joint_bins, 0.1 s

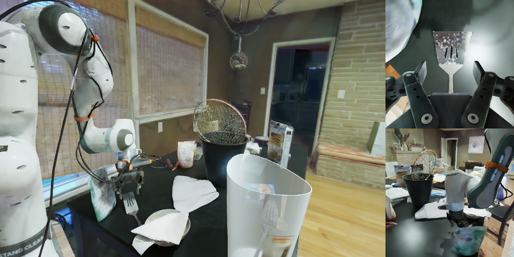R joints -3 7 23 -155 -22 156 -37, 357 132 65, -4 -12 -99, 98 -19 -1, 72. Camera 9 -604 547, 70 68 -21, 70 -71 2

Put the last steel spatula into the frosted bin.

128 128 128 128 128 128 128 205
